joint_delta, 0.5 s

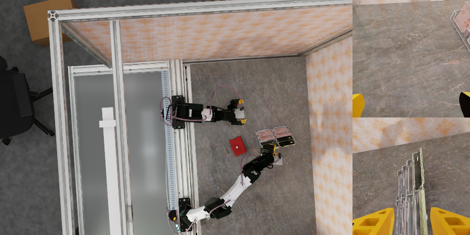R joints 39 128 111 -20 14 34, 505 57 180, 75 30 -59, 12 -94 -33, 36. L joints -5 87 21 39 -13 -4, 372 286 80, 89 9 -46, 8 -100 -6, 93. Camera -54 286 2000, 2 -1 -100, 100 -7 2

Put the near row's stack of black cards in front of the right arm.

R503516521479494512499
